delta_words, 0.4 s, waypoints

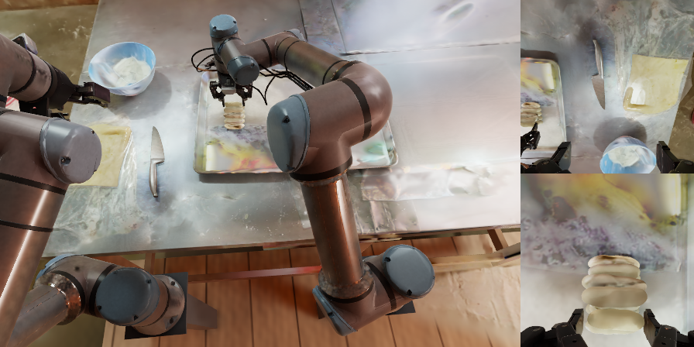R -107 857 737, 0 100 0, -100 0 -1, 65. L -390 522 450, -6 89 45, -100 -3 -7, 87. Camera 927, -1 88 47, 100 1 0

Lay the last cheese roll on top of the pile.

R up 25 away 1 open 22 L open 1
